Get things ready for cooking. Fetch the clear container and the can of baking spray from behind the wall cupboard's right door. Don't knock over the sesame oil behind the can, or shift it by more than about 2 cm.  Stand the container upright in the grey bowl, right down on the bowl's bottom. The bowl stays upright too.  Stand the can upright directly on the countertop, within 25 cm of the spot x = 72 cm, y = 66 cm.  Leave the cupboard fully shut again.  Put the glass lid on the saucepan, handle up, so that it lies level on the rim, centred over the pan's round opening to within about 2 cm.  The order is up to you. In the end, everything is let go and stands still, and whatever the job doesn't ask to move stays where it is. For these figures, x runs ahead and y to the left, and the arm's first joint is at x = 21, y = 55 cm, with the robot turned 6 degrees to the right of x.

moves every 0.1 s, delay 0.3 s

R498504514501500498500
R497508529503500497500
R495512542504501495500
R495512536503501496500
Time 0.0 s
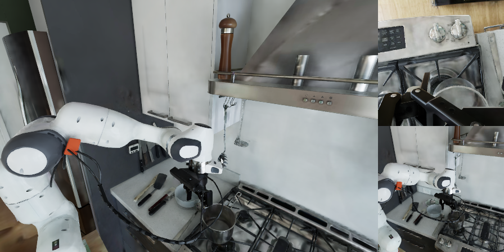C521 R503647391493599487439506579089e399553355

R494513537504502496494
R495513539505502496494
R494514544505503495495
R495511534504503497500
R494512536504502497500
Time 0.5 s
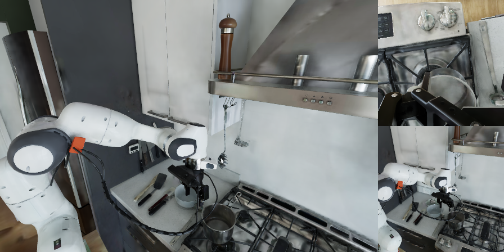C521 R501650403498599490438507578085e399553357

R495513539505502496500
R494514544506503495500
R494512535505503496500
R494512536504502497495
R495512538505502496495
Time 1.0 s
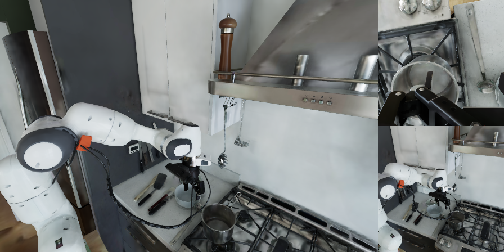C521 R500654417503600494439507579083e400553359

R495513544505502496500
R494512535504502497500
R494513536505503497500
R495513538505503496500
R495514543506503496500
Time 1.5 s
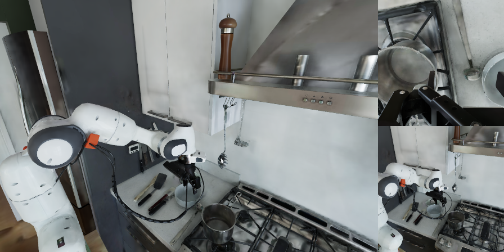C521 R498659431509600499439506579078e402554363

R495511534504502497500
R495512536504502497494
R496511538504502496494
R497512544505502495495
R498510535503502496500
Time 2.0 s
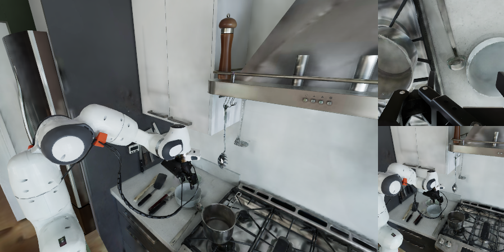C521 R495663445513599504440505580077e404555367

R500510536503502496500
R502510538503502495500
R503511544503501494500
R503509536502501495500
R502510538502501495495
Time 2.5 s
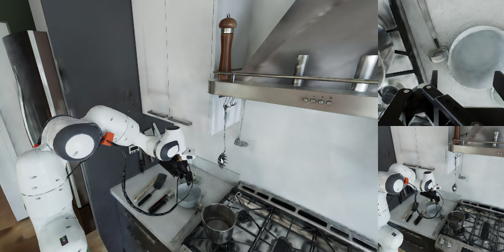C521 R492667458517598510441502581072e406556372

R503511541503502495495
R502512546503502494495
R503510537502501496500
R502511539503501495500
R503510541503501495500
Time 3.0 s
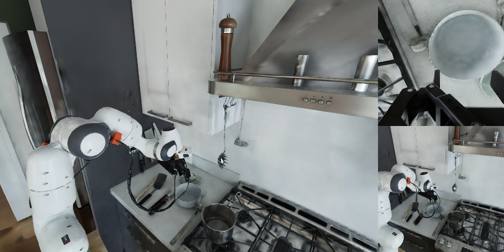C521 R490671472523596514442502581066e410559378

R503511546504502494500
R502509537503502495500
R503511539503501495494
R504511542503501495494
R504512547504501494500
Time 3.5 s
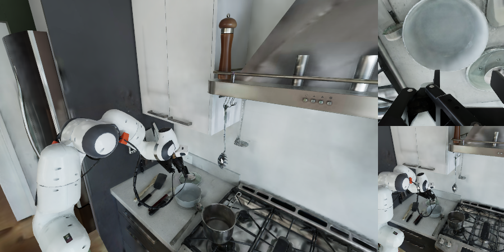C521 R487675486528594518443501582066e413562385

R505510537503502495500
R505512539503502495500
R505512541503502494500
R505511545504501494500
R505510538503501494500
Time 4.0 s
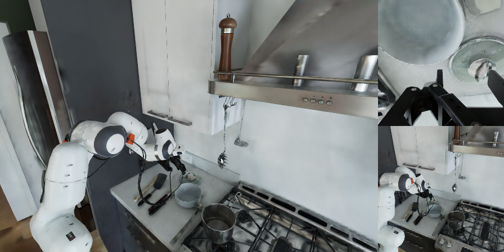C521 R485679500532592522443500582060e415567393

R506509535503501495495
R507508530502501495495
R507506528502501495500
R507505525502501495500
R506505522502501496500
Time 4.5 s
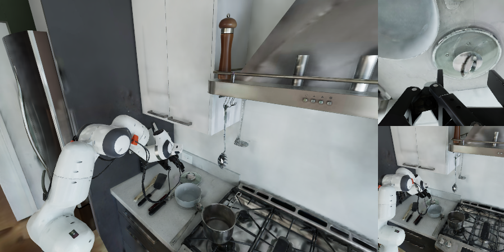C521 R483683512536590525443500582057e416573401

R506504518502501496500
R507503516502501497500
R507502514501501497500
R506502514501501497500
R506502514501501497500
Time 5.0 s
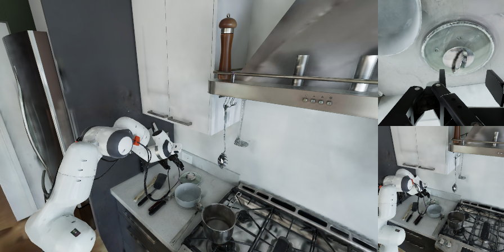C521 R483685519538588527444499583055e416577406

R505502511501501497500
R506502508500501497500
R506501505
R506500504
R506500503
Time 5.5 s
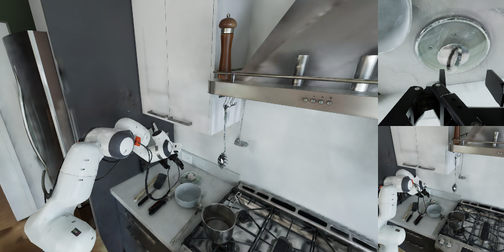C521 R482686523539588528444499583055e416579408

R506500502
R505500502
R503501501
hold
hold
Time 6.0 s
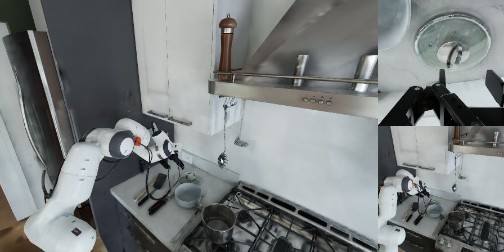C521 R483686524541587528444500583055e416580409

hold
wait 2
R508510505500505501495
R516520512499510501495
R523529519499513502500
R527536524500514502500
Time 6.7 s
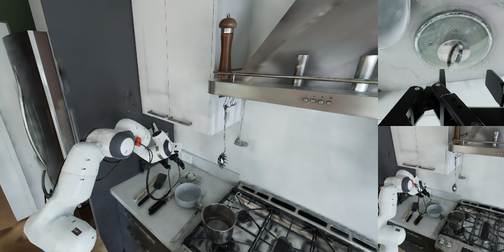C521 R484686524542587527445500584055e416581410

R528540527500514503500
R527539527501513503500
R520530523501510503500
R516526519501506503500
R513523515501504502500
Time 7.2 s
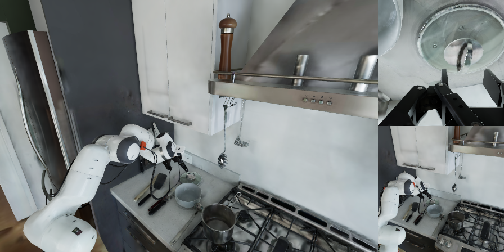C521 R492696528545587519459502591050e419592417

R511521511501503502500
R510519508502502503500
R508517507502502503500
R507514505502502503500
R507512505501501503500
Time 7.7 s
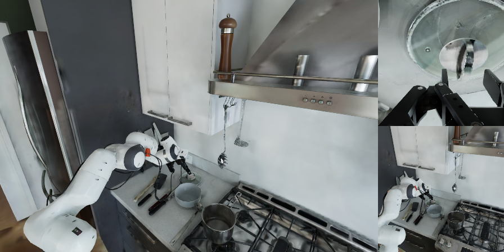C521 R498705533546587515465502593050e422605423

R506511504501501503500
R505511504501501503500
R505511503501501504500
R504509502501501504500
R503506502501501504500
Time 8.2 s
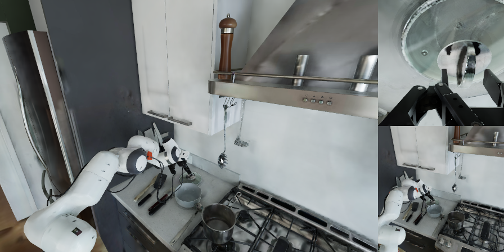C521 R500709535547587515466502594050e423610425

R501504501501500504500
R500503501501500504500
R499503500501500504500
R499504500501500504500
R499504500500499503500
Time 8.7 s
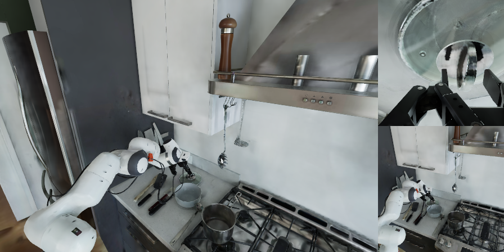C521 R501711535547587515466502594050e424613425

R499503500
R499502501
hold
hold
hold
